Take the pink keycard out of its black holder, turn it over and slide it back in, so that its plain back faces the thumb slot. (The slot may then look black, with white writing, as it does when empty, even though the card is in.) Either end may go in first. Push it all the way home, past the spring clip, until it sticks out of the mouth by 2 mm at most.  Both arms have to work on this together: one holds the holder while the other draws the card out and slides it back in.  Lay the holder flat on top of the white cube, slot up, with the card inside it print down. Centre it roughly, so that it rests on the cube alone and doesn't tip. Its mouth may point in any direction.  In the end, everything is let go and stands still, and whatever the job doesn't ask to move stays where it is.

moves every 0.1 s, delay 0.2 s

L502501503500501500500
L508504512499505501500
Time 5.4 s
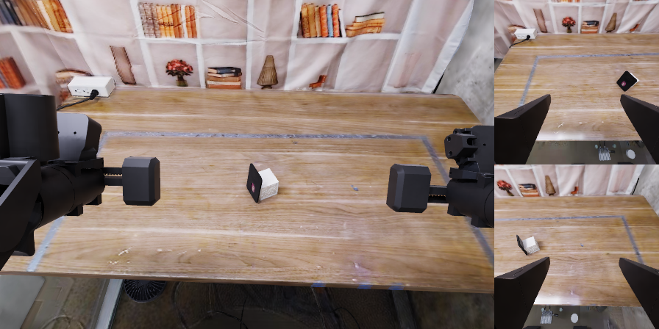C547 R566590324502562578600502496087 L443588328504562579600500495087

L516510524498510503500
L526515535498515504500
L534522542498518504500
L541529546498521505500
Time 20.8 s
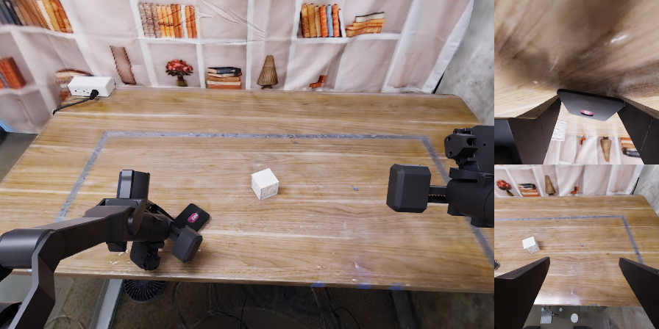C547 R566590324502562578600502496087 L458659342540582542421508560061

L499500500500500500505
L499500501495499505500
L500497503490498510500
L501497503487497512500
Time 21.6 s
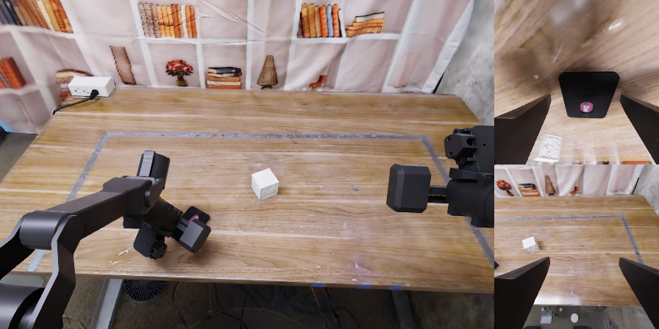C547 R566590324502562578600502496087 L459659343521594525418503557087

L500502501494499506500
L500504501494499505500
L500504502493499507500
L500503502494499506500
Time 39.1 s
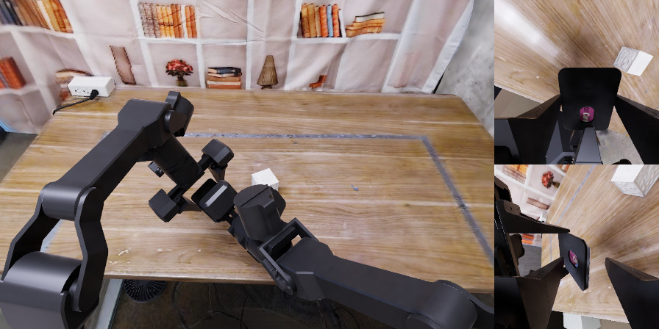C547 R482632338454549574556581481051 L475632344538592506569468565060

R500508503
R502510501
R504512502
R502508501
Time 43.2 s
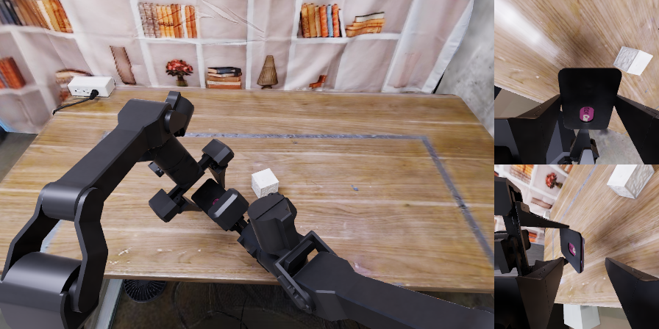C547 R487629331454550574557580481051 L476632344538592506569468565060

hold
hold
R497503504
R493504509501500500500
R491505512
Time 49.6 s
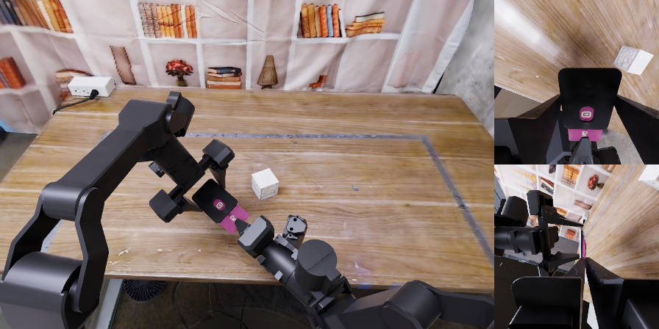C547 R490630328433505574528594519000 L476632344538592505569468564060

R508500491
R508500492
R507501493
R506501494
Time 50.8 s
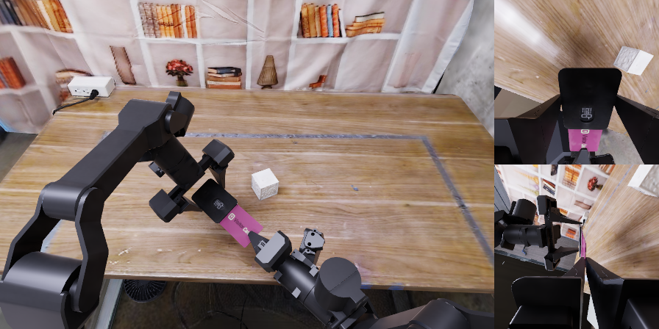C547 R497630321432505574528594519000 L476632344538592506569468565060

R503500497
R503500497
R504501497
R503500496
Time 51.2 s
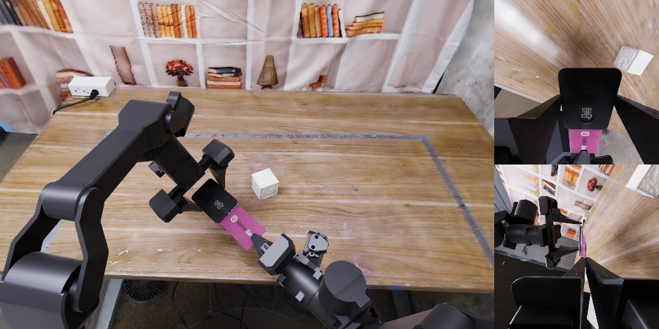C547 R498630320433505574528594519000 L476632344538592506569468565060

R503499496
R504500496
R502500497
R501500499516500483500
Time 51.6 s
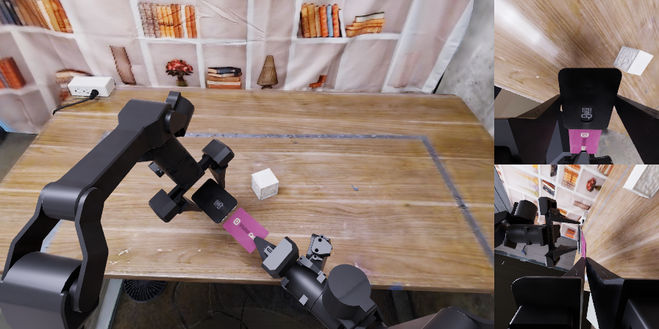C547 R499630319433506574528594519000 L476632344538592506569468565060

R500499500531499467500
R500499500539498458500
R500499500539498458500
R500499500538498459500
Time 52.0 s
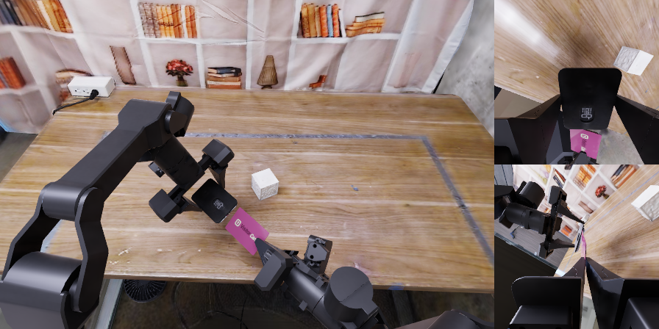C547 R500630318433506574557567547000 L476632344538592506569468565060

R500500500538498459500
R500500500538498459500
R500500500538498459500
R500500499538498459500
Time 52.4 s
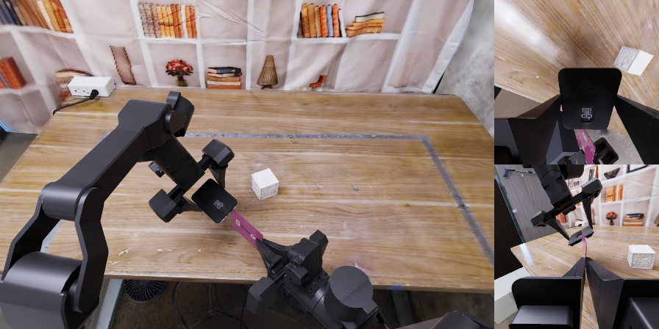C547 R500630318432506573573495568000 L476632344538592506569468565060

R500500500538498459500
R500500500539498459500
R500499500539498459500
R500499500538498459500
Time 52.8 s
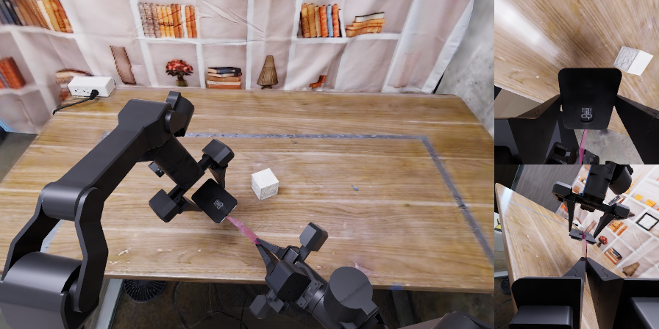C547 R500630318432506573546426549000 L476632344538592506569468565060

R500500500538498459500
R500500500538498459500
R500499500538498459500
R500500500523499475500
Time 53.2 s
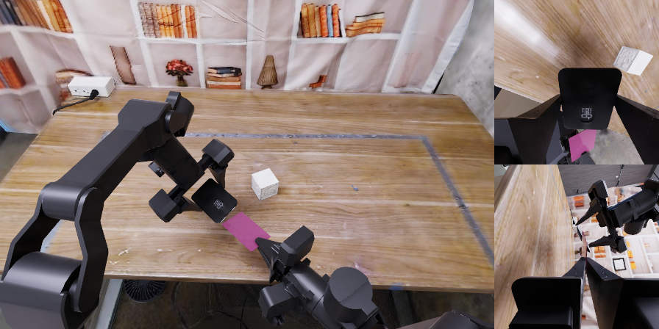C547 R500630318432507573492400501000 L476632344538592506569468565060

R500500500508499492500
hold
hold
hold
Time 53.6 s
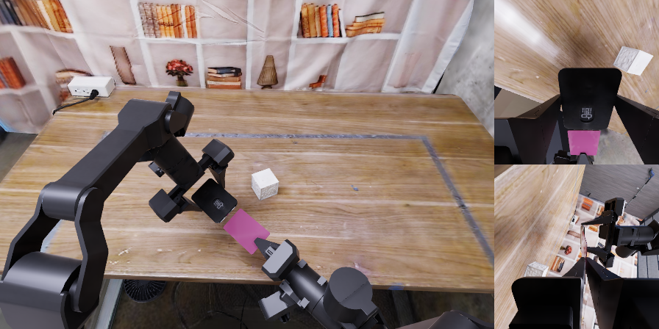C547 R500629318432507573471406481000 L476632344538592506569468565060

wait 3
R501500502499498500500
R501500504499496500500
R501499503499496500500
R501499503499495500500
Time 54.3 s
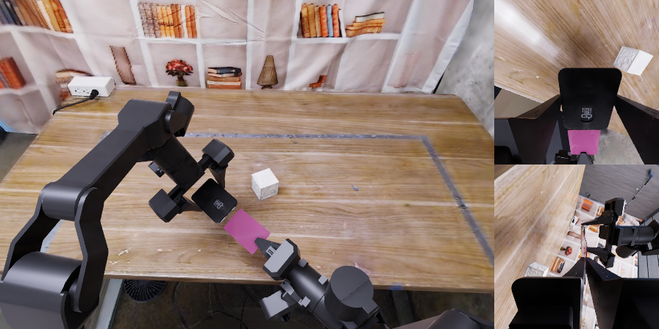C547 R500630319430508571471406482000 L476632344538592506569468565060

R501500503499495499500
R501498503500496500500
R498499502
R497499503
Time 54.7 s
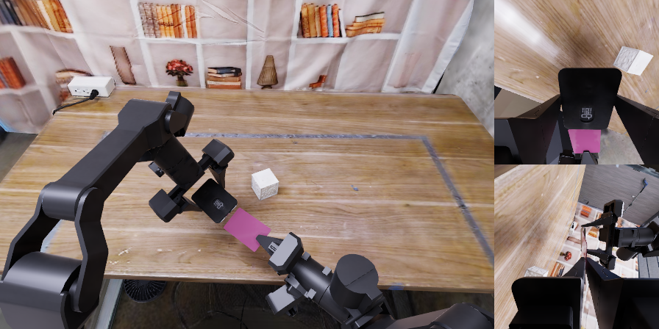C547 R500630320426509567472406481000 L476632344538592506569468565060

R498499503
hold
hold
hold
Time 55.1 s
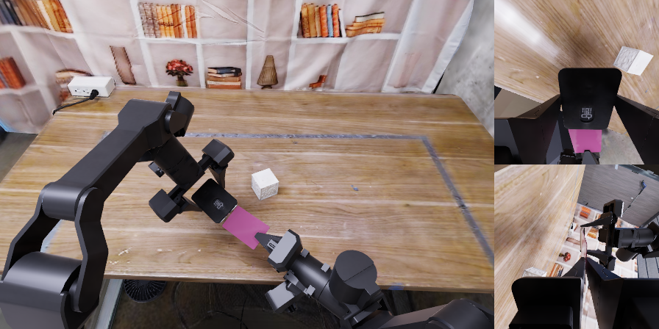C547 R500630321426508566472406481000 L476632344538592506569468565060

hold
R500499499501499499500
R500499500502499498500
L502500499
L504500499500501500490
L505500498
L505499499500501500490
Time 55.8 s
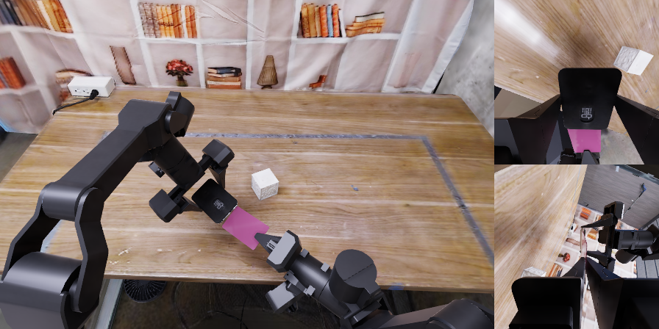C547 R500630321425509566471407479000 L476632344538592506570468564060

L503500498
L502499498
R499499501499501501500 L502500499
R499498502498502502500 L503500499
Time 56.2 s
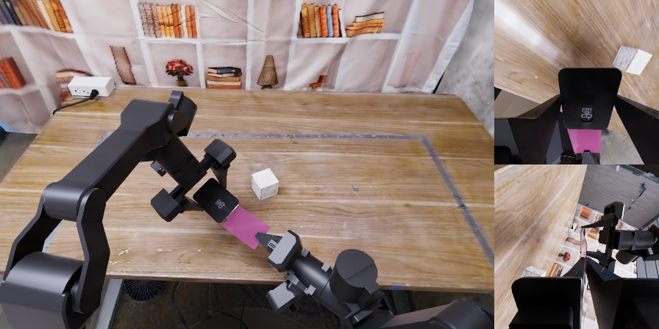C547 R500630321425509566471407479000 L476632344537593506570468564060

R498498503499503502500 L502500499
R497499503500503501500 L500500499
R496499503501503501500 L500501499
R497499503501503501500 L500500499
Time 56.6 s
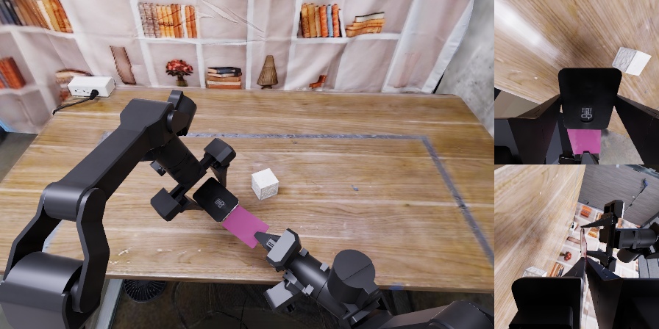C547 R499629322427508568472406481000 L476631345537593507569467564060

R497499503501503501500 L501501499
R497500503501503501500 L501501499499500499490
R496499503501503501500 L501500498
R496500502501503501500 L501501498
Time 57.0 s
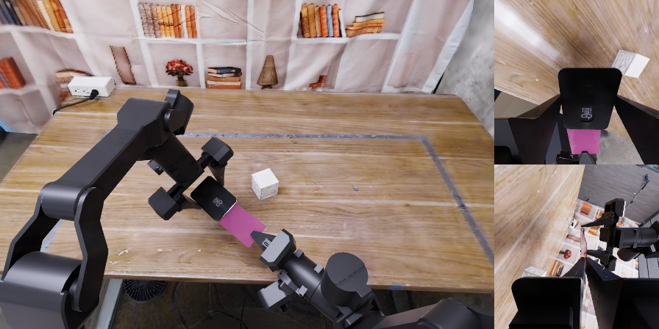C547 R498630322429507570472406481000 L475631345537593508569467564060

R496500503501503502500 L502501498
R496500502501503502500 L502501497
R497498502 L503500497
R500499502 L504501497
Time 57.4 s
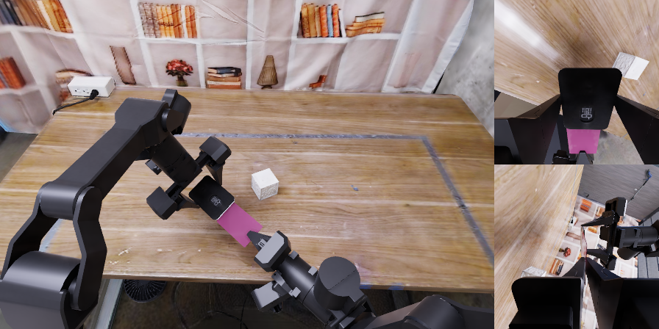C547 R496630322431505572472406481000 L474631346537593508568467565060

R501499502 L504501497
L504500497
L502500498
L502500498
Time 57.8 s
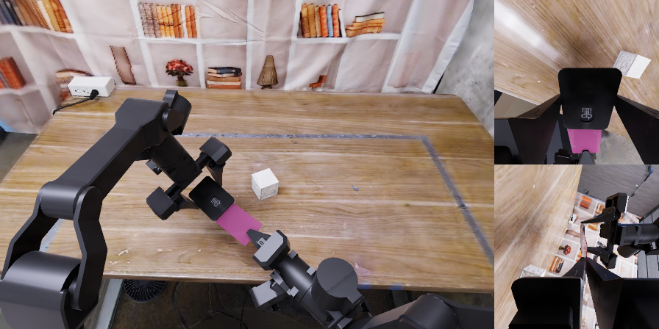C547 R496630323433505574472406481000 L474632345537593507570468564060

L503500498
L503500498
L503500498
L503500498
L503500499
L503500498
L503500498
L503500498
L503500499
R501500499 L503499499
R503500497 L503500498
R504500497 L503499499
R502500497 L502500499
R502500497
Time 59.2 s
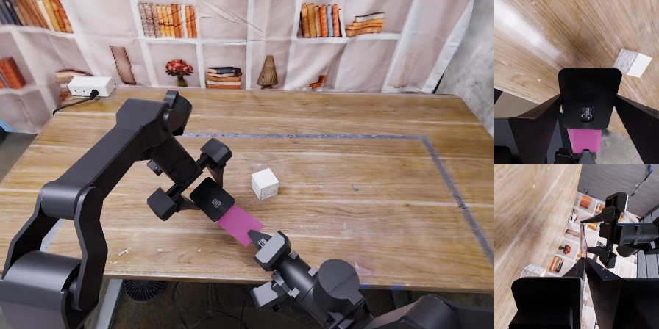C547 R497630322433504574473406481000 L475632344537593506570468564060

R503500497
R503501497
R502500497
R503502496
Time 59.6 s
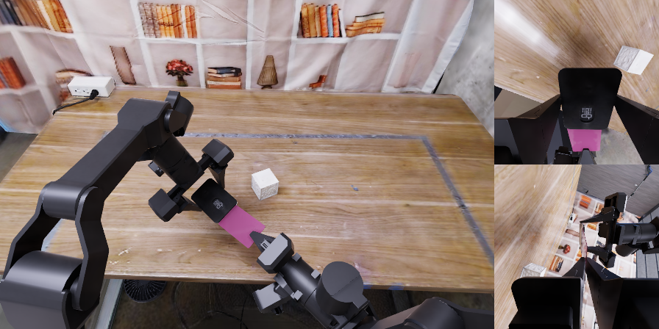C547 R498629322433504574473406480000 L476631344538592505570468564060

R504502496
R504501496
R504500497
R505501497
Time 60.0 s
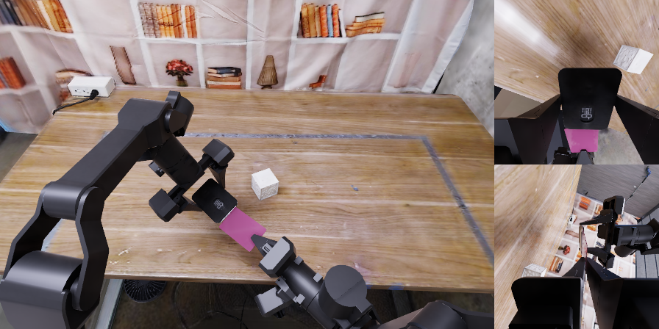C547 R498629320432504573473406480000 L476631344538592505570468564060

R503501498
R501501499
hold
hold
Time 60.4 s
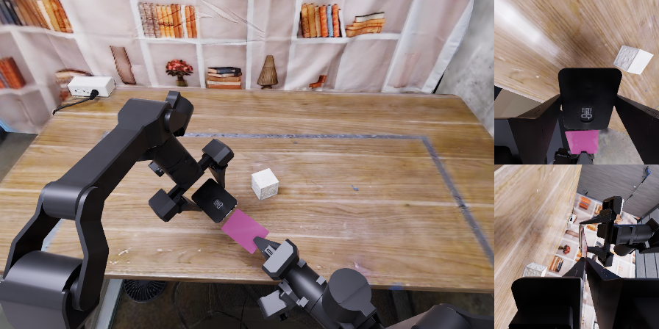C547 R499629319432504573473406480000 L476632344538592505570468564060

hold
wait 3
R502500502499500499500
R502500503
R502500503499499499500
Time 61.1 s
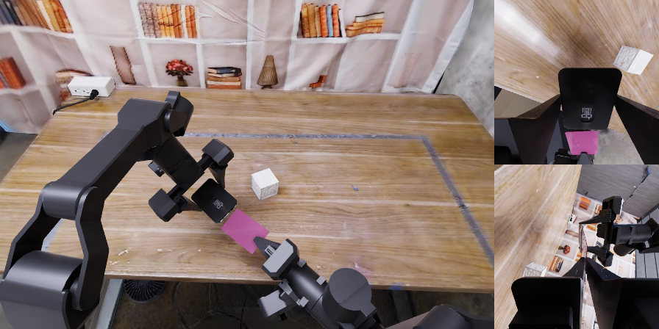C547 R500629319432505573473406481000 L476632344538592505570468564060

R501500503499498499500
R500499503
R498499504
R498499502
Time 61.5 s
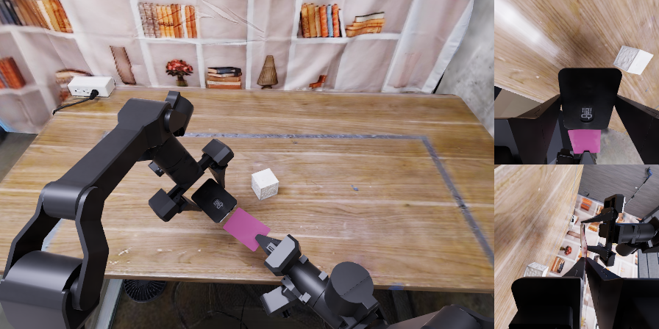C547 R500629320431507572472406482000 L476632344538592505570468564060

hold
hold
hold
hold
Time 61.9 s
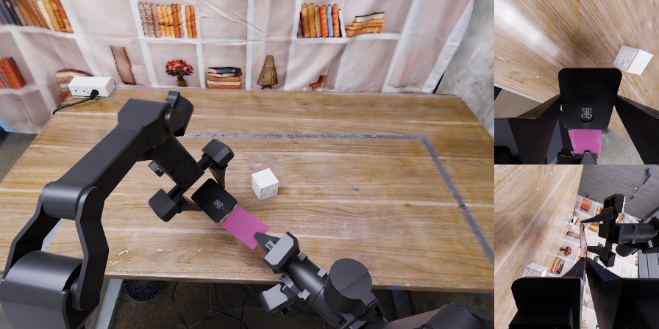C547 R500629321431506572472406482000 L476632344538592505570468564060

R501500500499501501500
R501500500497501502500
L502500499
L505500498
L506500498
L505500498500501500490
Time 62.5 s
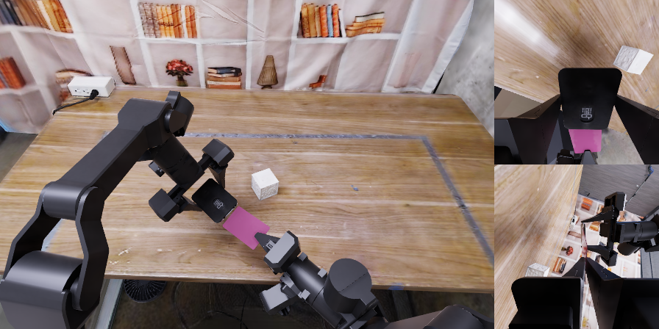C547 R500629321432507573473405484000 L476631344538592505570468564060

L503500498
L501501499
R499499501501501499500
R500499503503502497500 L502500499
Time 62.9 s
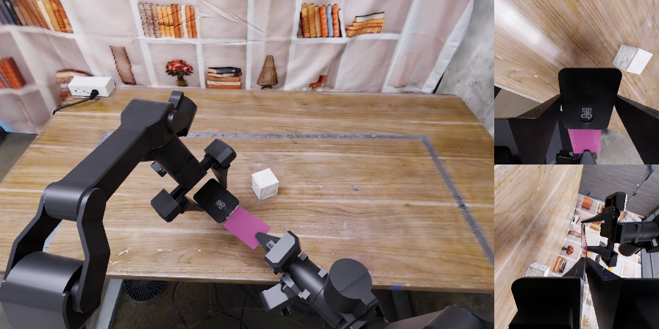C547 R500629321432507573473405485000 L477631344538592506570468564060

R498499503502502498500 L501501499
R497499503502502500500 L500500499
R496499504501503501500 L499501499
R496499503501503501500 L499501500
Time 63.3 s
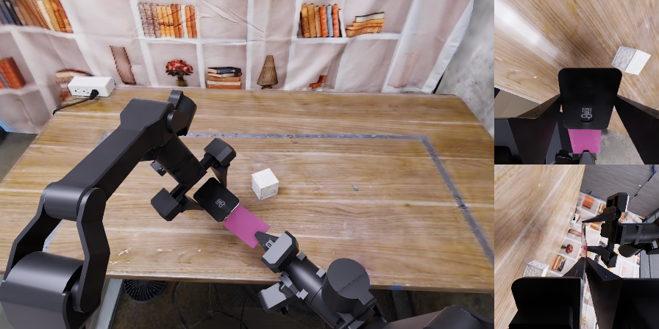C547 R499629322434507574471406483000 L476631345538592507569467564060

R498499503
R498499502501502501500 L501500499500500500490
R497499502 L501500498
R496499503501503501500 L501500498
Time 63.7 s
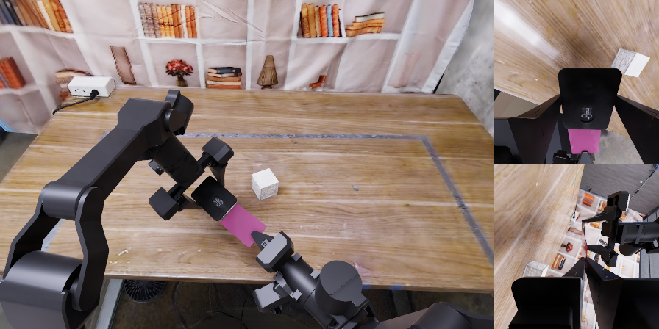C547 R498630322435506576471406483000 L475631345537592507569467564060

R496499503501503501500 L501500498
R495499503501503501500 L501501498
R495499502501503501500 L501501498499500499490
R497499502 L502501497
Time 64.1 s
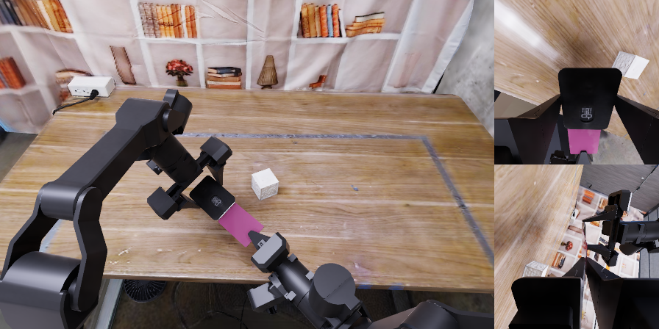C547 R496630323437505578471406483000 L474631346537593508569467565060

R500499502 L503501497
R500498502 L504501497
R500498502 L504500497
R500498501 L504501497
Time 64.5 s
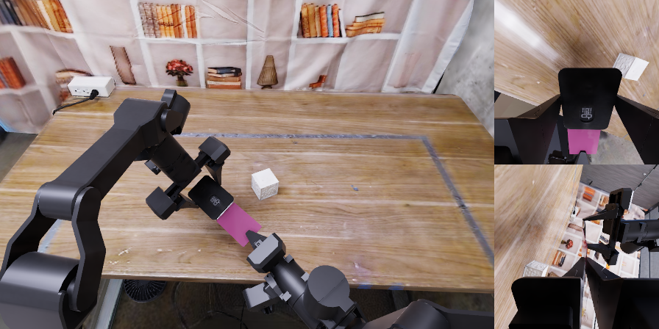C547 R496630323439505579471406483000 L474631346537593509568467565060

R500499502 L504500497
R500499502 L503501497
L503501497
L504501497
R499498501 L504500497
L504500497
R500498501 L504500497
L504501497
R501499502 L504500497
L504500496
L504501497
L504501497
R501499499 L504500497
R503499498 L504500497
R504498498 L504500497
R502499499 L503501497
R502500498 L502501498
R503499498 L501501498
R504499497
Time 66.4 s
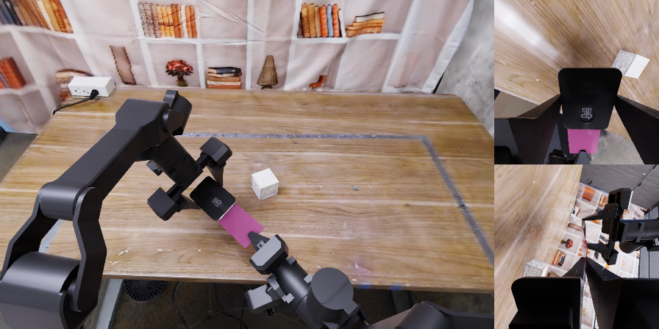C547 R497630322439504579471406483000 L475631345538592507569467565060

R503499498
R503500498
R504499498
R504500496
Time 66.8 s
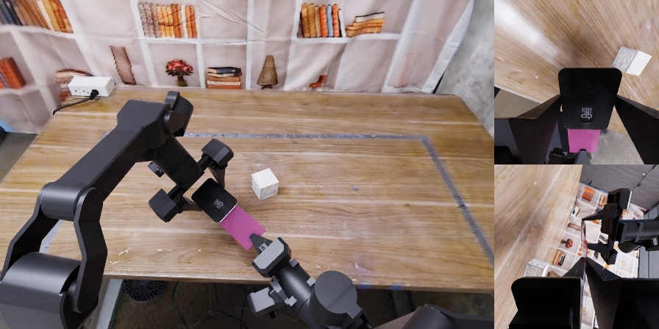C547 R498630321439504579471406483000 L476632344538592506569467565060

R504501496
R504500497
R503500499
hold
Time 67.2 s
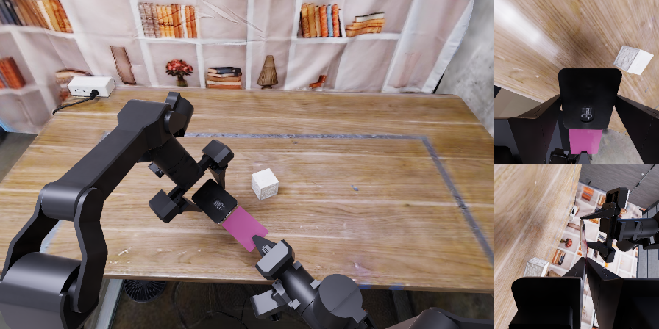C547 R499629319439504579472406482000 L476632344538592505569468565060

hold
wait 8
R500500500500497500500
R501500502500494499500
R501500503499492498500
